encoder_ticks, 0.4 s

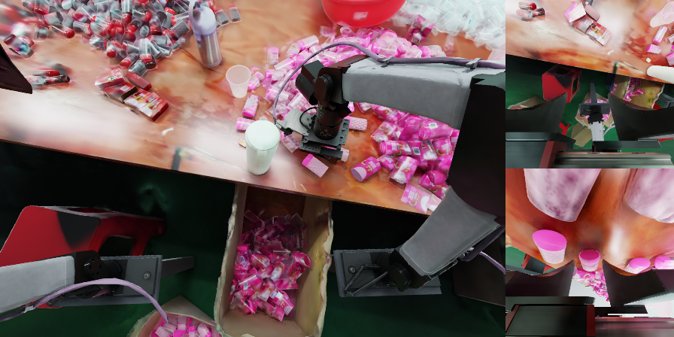R joints 24 115 76 -59 7 -44, 291 -232 20, -8 -16 -98, 93 -36 -2, 59. L joints 10 85 110 -87 6 10, 276 356 310, 48 -2 -88, -3 -100 1, 87. Camera 52 1 558, 34 -2 -94, -3 -100 1
2325,3354,2910,1379,2122,1545,59,2166,3017,3299,1060,2119,2166,87

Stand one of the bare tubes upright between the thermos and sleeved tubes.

2328,3377,2924,1376,2143,1550,58,2166,3017,3299,1060,2119,2166,87
